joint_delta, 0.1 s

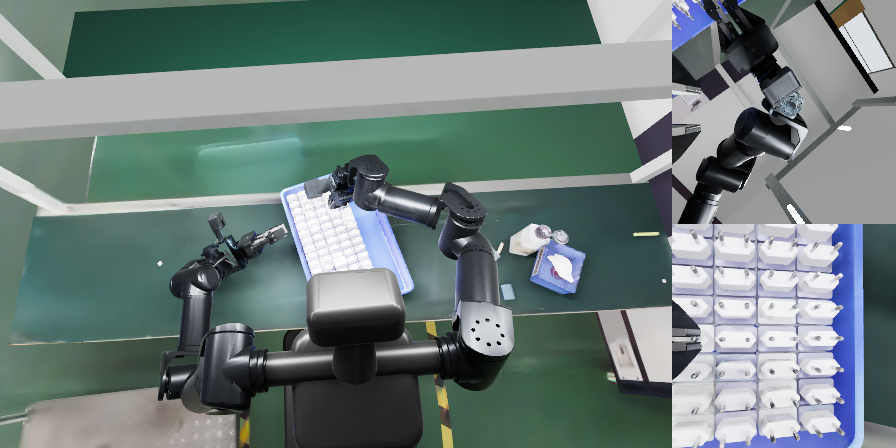R joints -62 -18 84 -79 -3 40 64, 472 10 101, -8 27 -96, 97 26 0, 4. L joints 13 30 7 -103 64 48 -64, 351 167 229, 30 -93 23, -61 0 79, 24. Camera 35 22 1250, 31 -1 -95, -7 -100 -1

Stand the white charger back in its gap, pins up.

R500502500502500500500513 L500500500500500500500499
